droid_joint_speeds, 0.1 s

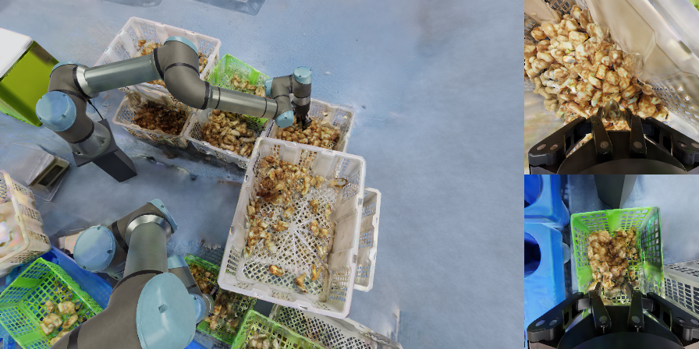R joints 5 -50 156 -197 -90 -27, 154 -502 158, 0 0 -100, 84 54 0, 55. L joints 70 -8 35 -122 -99 -22, 869 30 108, 3 -17 -98, -3 98 -17, 49. Camera 348 -548 1290, 18 34 -92, 89 -46 0

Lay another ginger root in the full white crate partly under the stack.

[0.00, 0.00, 0.00, 0.00, 0.00, 0.00, 0.38, 0.00, 0.08, -0.06, -0.02, 0.00, 0.00, 0.91]
